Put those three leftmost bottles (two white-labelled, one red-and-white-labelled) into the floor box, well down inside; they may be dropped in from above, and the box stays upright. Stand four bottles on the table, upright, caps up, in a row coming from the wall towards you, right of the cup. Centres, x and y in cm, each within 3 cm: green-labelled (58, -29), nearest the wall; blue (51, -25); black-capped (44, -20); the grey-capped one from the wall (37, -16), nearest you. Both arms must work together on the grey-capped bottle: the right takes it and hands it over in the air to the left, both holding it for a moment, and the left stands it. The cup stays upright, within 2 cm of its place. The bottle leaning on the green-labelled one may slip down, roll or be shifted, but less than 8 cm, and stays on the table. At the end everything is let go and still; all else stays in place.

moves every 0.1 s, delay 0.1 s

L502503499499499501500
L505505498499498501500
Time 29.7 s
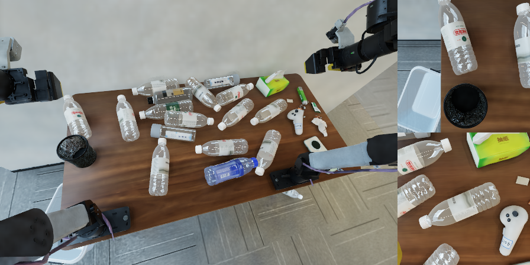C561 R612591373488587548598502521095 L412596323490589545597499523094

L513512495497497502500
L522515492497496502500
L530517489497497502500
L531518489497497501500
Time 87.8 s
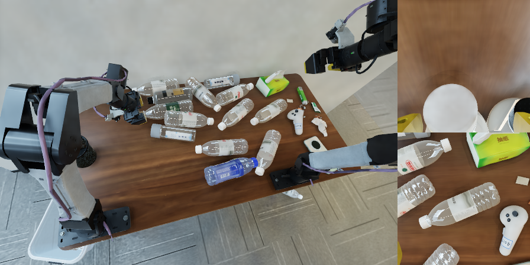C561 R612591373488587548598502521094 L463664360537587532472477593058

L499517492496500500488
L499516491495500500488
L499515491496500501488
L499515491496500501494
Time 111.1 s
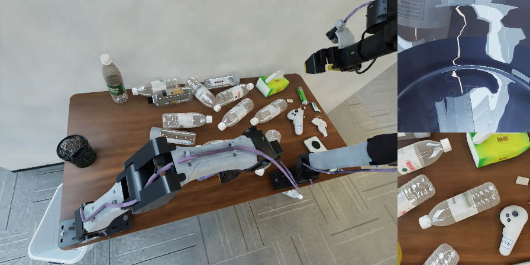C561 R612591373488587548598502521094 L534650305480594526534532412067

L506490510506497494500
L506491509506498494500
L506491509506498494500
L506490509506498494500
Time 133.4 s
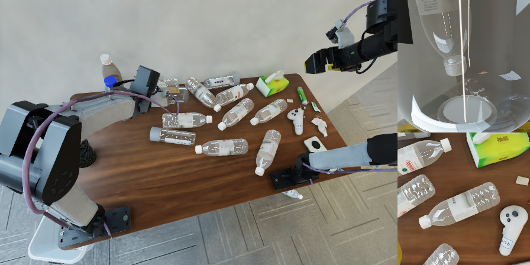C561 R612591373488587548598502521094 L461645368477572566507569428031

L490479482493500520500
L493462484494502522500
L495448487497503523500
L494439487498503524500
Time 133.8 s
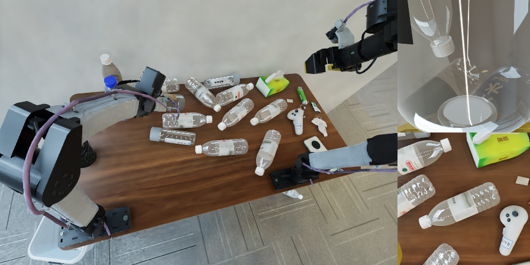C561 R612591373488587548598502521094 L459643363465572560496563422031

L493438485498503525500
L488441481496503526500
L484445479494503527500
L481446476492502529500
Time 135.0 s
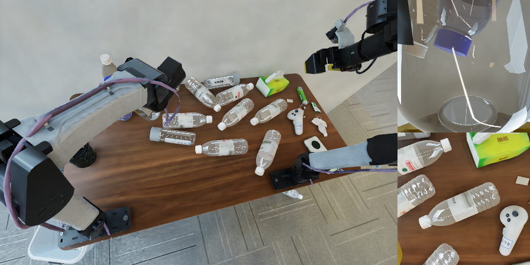C561 R612591373488587548598502521094 L451608347427542554455530416031

L479499476495497529500
L482512486494497527500
L486519495494497526500
L491515499495499520500
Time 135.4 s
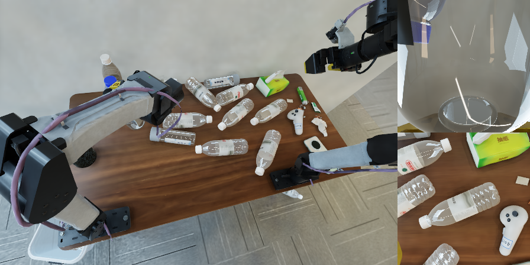C561 R612591373488587548598502521094 L446611341417527549453516413031

L493514501496499515500
L493508502497500512500
L493509503496500511500
L493512503494500511500
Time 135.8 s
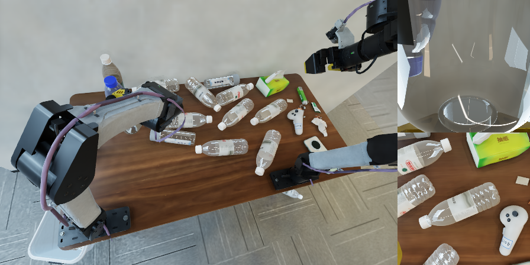C561 R612591373488587548598502521094 L445619342414520547454509412031

L495506503496500509500
L496504502496500508500
L495503500496500508500
L495503500495500508500
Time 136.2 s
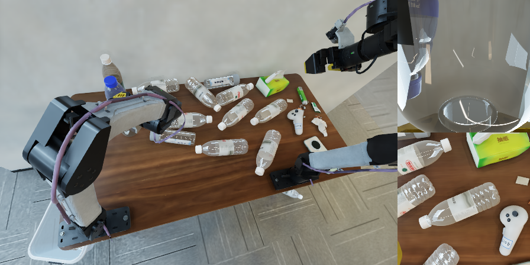C561 R612591373488587548598502521094 L444623343413518546454506411031

L494503499494501508500
L494503499494501508500
L494503499494501508500
L495503499493500507500
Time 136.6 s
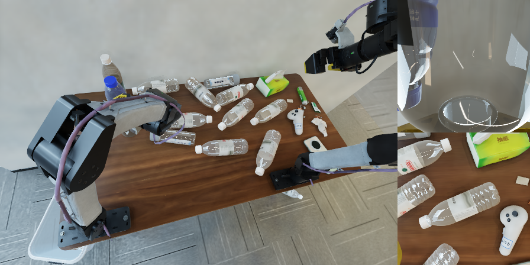C561 R612591373488587548598502521094 L444625343413516546454506411031

L495503498493500506500
L495502498493500506500
L495502498493500506500
L495502498493500506500
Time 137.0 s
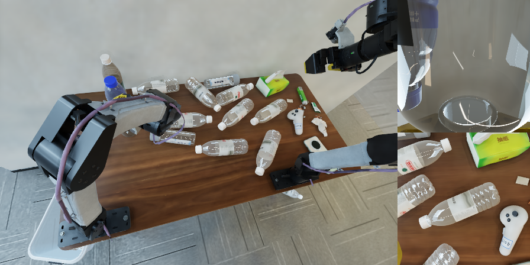C561 R612591373488587548598502521094 L444625343413515546454506411031

L495502498493500506500
L496502498493500505500
L497502497493500504500
L498502497494500503500
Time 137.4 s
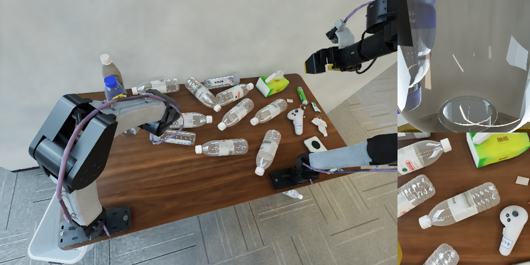C561 R612591373488587548598502521094 L443625343412513547453503412031

L498502497495500502500
L499502497496499501500
L499502498
L500502498
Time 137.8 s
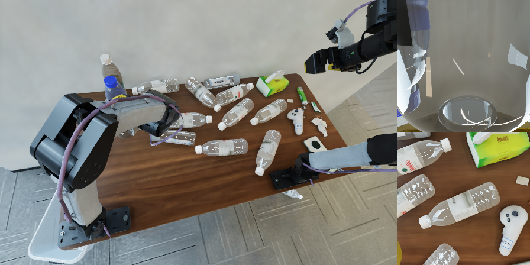C561 R612591373488587548598502521094 L442625343412512546453497412031

hold
L500502500501499497500
L501501500501499497500
hold
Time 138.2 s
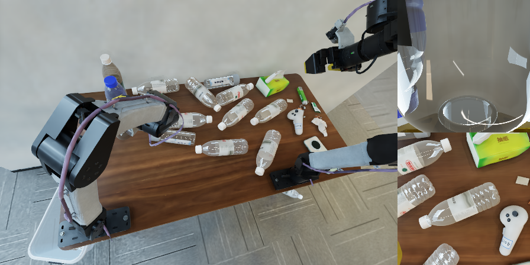C561 R612591373488587548598502521094 L442625342412512546453496412031

R498501505501503501500 L501501501501500498516
R496502509502506502500 L501501501501500498516
R490507516503512505500 L504501498499500496515
R484512522503516507500 L507499495497500495505
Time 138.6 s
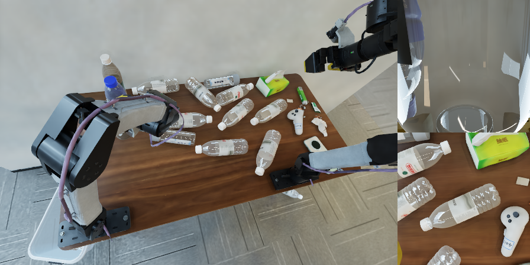C561 R611592374488586549598503518094 L442627342412516544455496411047

R478517523502518509500 L512500489494499490509
R476518524501519509500 L517502484490498484507
R475521525500520509500 L524498482491499479506
R474523525499520509500 L528495482492499476500
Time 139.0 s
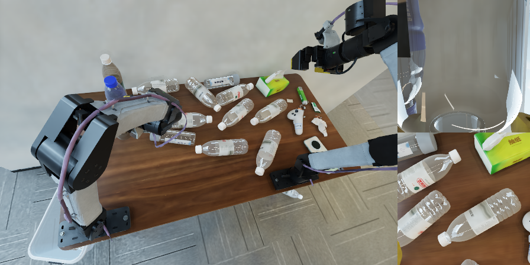C561 R604597378488586550599511505094 L445628340413527541456496410057

R474524524499521509494 L528492485495498475500
R474523523499522508494 L526489487497498474500
R474523523498522508491 L522485489500497474500
R474524523498523507494 L519481490501497473500
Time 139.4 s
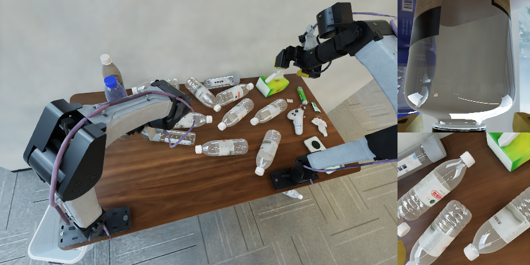C561 R595605384489587548598519489088 L454629336422551535459501409058

R474526521498523507493 L517480492502497473500
R473526519498523506500 L516481493503496473500
R473525518498524506493 L513482493503496474500
R474525519497524505495 L509483494503494474500
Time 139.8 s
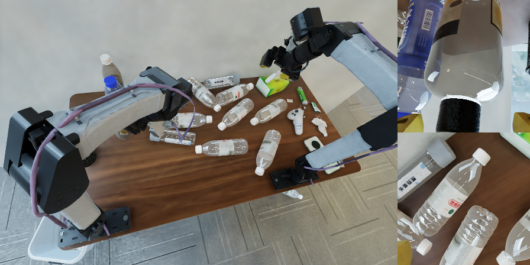C561 R585613388491588546592524470079 L460626333437571531465511407058

R473523519498524505493 L505483494503493473500
R473519520499525505495 L504482495504493472500
R471516521501525505492 L502482494505492472506
R472516521501525505495 L502482495506492472506
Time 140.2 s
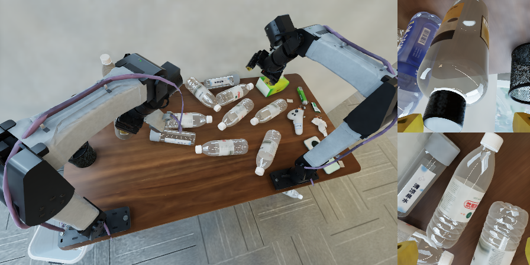C561 R576623392496591541583526451071 L460624330454586524478516404060

R472518521501525505493 L501482494507491473506
R472520520501525505495 L500484494507491474500
R472520520501526506493 L500486492506490474500
R471521520501526506495 L499487491506489474500
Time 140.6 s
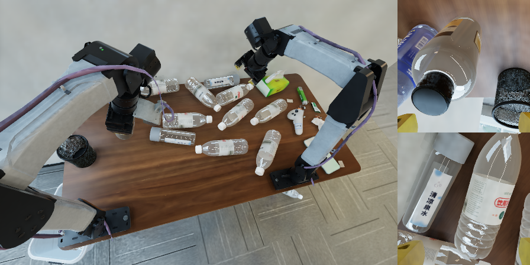C561 R566630397499592539569529434062 L459620327475594522494521402066

R472521520502525506493 L500487491507489475500
R472522519502525506495 L502487490507488475500
R472523517502524506500 L505487490508487474506
R471523517502523506500 L506487491509487474506
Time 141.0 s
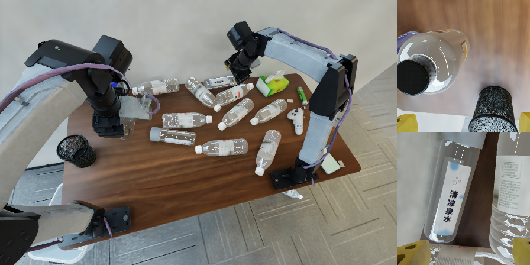C561 R556637402500592538551533420055 L457617322495598521512521403068

R472523515502521506500 L507487491509487474505
R474523514502519505500 L509486492510487474500
R481519510501516503500 L510486493510487474500
R487515509501513501500 L511486493510487474500
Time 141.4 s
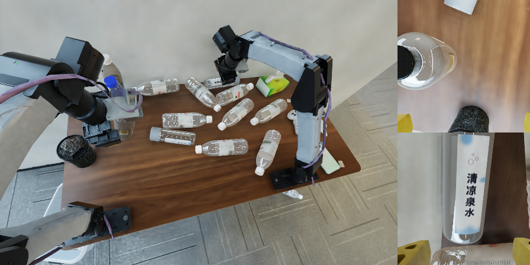C561 R546644406500592538533536413055 L457615317515596525531520407073

R495509505501509499500 L512485494511488474505
R502506502501506498500 L513485495511488474505
R505505499501504496500 L513484495511489473500
R505505499501503496500 L513482496511489473500
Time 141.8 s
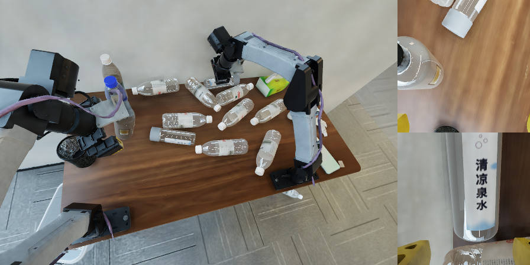C561 R542646407499592539525538411055 L458614312533588533548514413078

R505505499500502495500 L513481497512490474500
R505505499500501495500 L513480497512491475500
R504505499500501496500 L510482501510493481500
R503505499500501497500 L508483502510493483500
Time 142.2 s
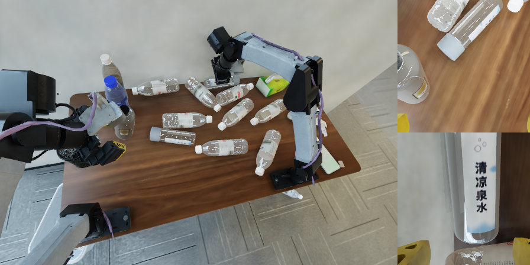C561 R543646407501592540524539411055 L461611308548576543560506421078

R502505499 L506485502510493485500
R502504499 L504488501509493486500
R501503499 L503487500509493487500
R501502499 L502487500510493487500
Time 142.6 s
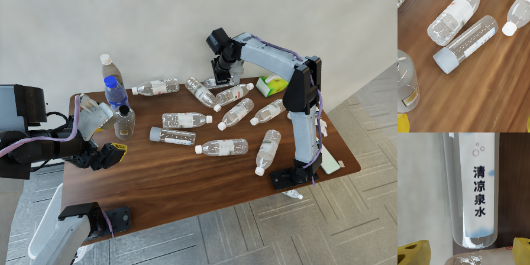C561 R543647407503592540524538411055 L462609307555567549567499426078

L502488501509494490500
L502490502508495492500
L502489503508496493500
L500490504508497495500
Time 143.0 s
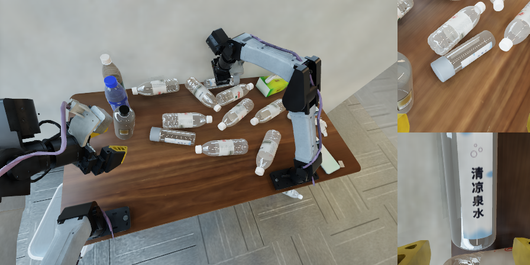C561 R544647407503592540524538411055 L462608305558560555572494430078

L500490505508498497500
L501491505507500499500
L500492505507500500500
L500492505507500501500
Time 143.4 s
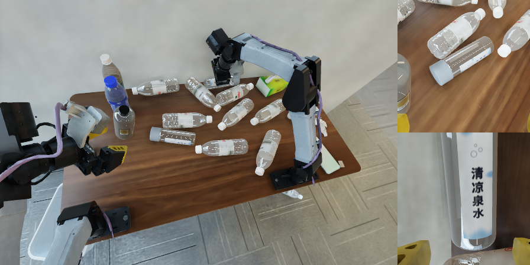C561 R544647407503592540524538411055 L462607305559557556573492432078

L500492505507500501500
L500493505506499501500
L500496503504500501500
L499498502
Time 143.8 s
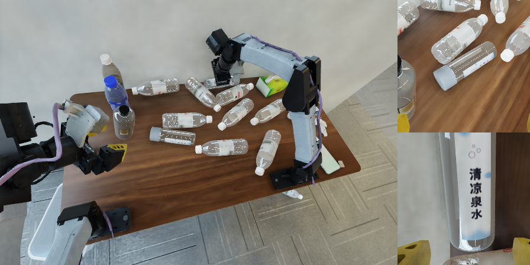C561 R544648407504592540524538411055 L462606306559555560573495432078

hold
hold
hold
L496501507502497502500
L492502514503494505500
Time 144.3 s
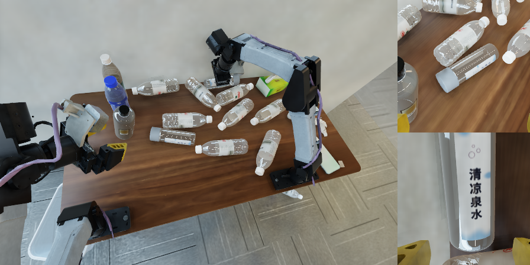C561 R544648407504592540524538411055 L462605306558554560573496432078

L485502524506488508500
L479500531508482511500
L478503534509480511494
L479504535509480511494
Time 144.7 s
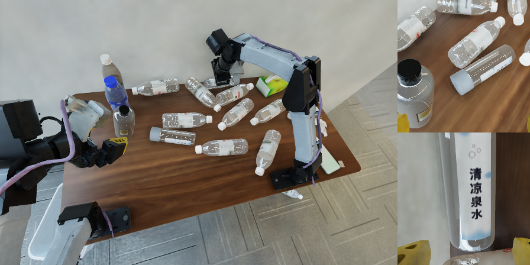C561 R544648407504592540524538411055 L460607312551555566578504437077

L480506536509479510492
L481505537509479510495
L481505538509479510493
L480505539510479510495
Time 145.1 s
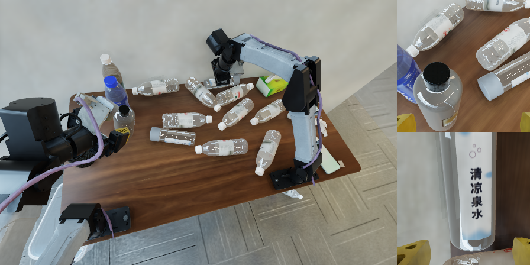C561 R544648407504592540524538411055 L458611320537555575584515448067

L485508536508482508494
L490510533507485507500
L495508528505489505500
L497507525505492503500
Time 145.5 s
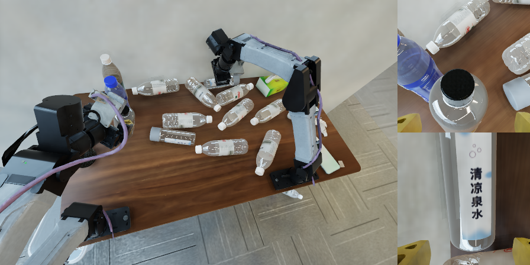C561 R544648407504592540524538411055 L456617329525556579587523457061

L497503522505494502500
L497502520505495501500
L497500519504495501500
L498503518503496501500
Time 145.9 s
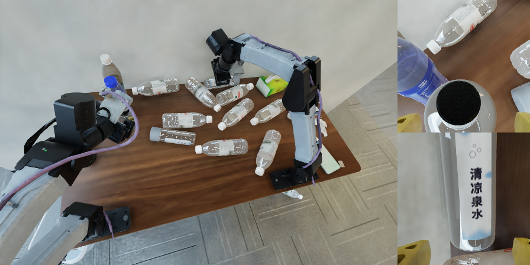C561 R544648407504592540524538411055 L457622335522557580588524459061

L498505515502496501500
L498505513502496501500
L498504511502496501500
L497504511502496501500
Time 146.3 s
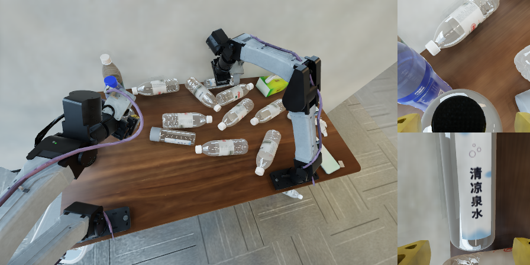C561 R544648407503592540524538411055 L458625338521557579588524459061

L497503509502497501500
L496501508501497501500
L496499506502497501494
L496497505502496501494
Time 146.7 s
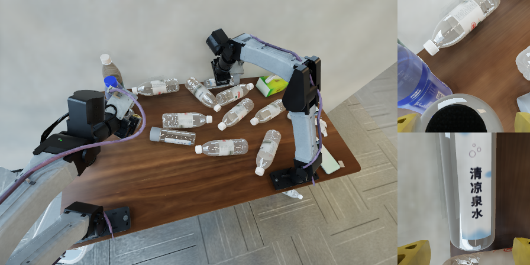C561 R544648407503592540524538411055 L458627340521558579588524459060

L495496504502496501488
L496496504502497501488
L496497504502497501488
L496497503502497501492
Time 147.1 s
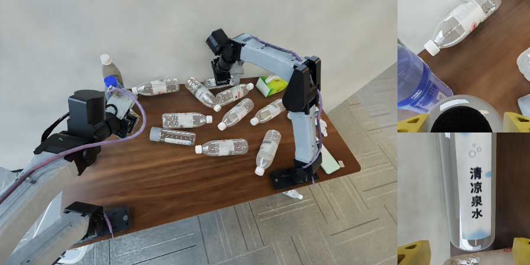C561 R544648407503592540524538411055 L458627340520558579588524460044

L497498502501498501495
L498498501
L500499501
hold
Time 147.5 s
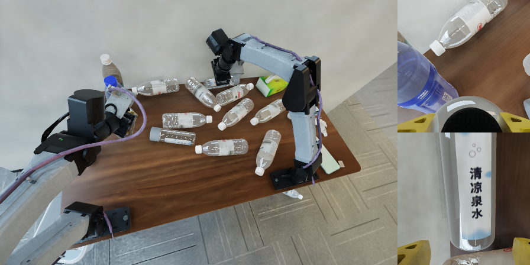C561 R544648407503592540524538411055 L457626341518557580589526462038

hold
L501498500500500499494
L500498500501500499494
L500498500501500500488
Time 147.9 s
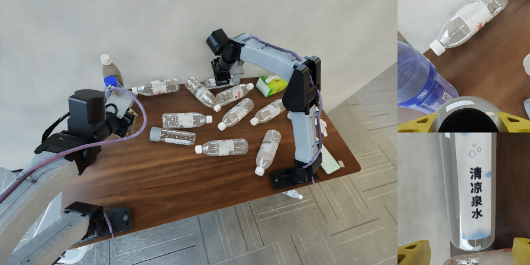C561 R544648407503592540524538411055 L457627341518557580589526462034

L500499500500500500489
L500499500500500500491
L500499500500500500494
L500499500500500500494
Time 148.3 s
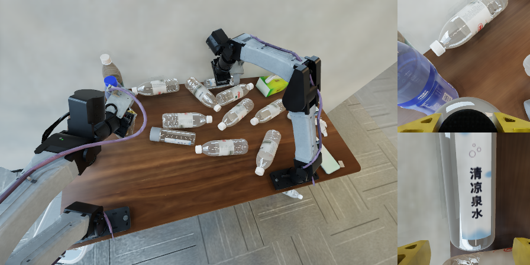C561 R544648407503592540524538411055 L457626341518557580589526462031

L502499499498503496504
L503499499496506492500
L498497501495507488500
L493496503493507485500
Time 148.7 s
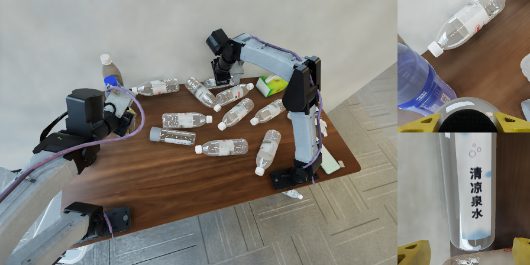C561 R544648407503592540524538411055 L457626341521557579589522460031

L489496504494505486500
L490495505496504488500
L492496504497503491500
L495496503498503493500
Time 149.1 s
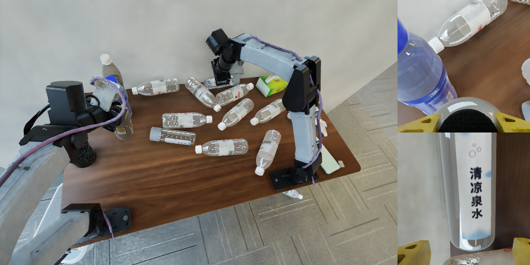C561 R544648407503592540524538411055 L451626343527559576591509460031

L496497503499502495500
L496498502499502496500
L495498503499501497500
L494498504
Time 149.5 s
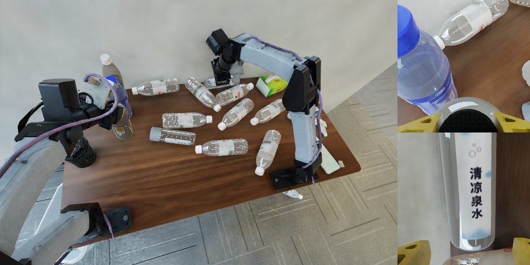C561 R544648407503592540524538411055 L448626344530559575592504461031

L493498504500500497500
L496499502
L498500501
hold
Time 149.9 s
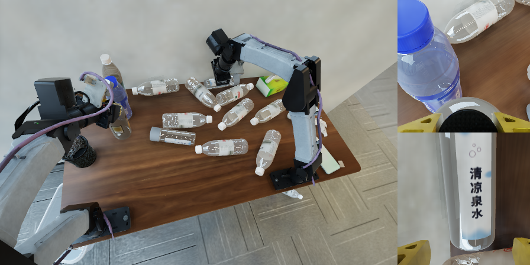C561 R544648407503592540524538411055 L446626345529559575593503462031

hold
hold
hold
hold
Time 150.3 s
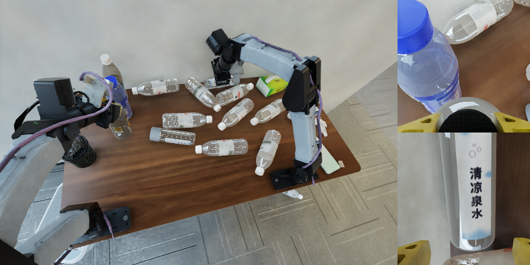C561 R544648407503592540524538411055 L446626345530559575592502462031

hold
hold
hold
hold
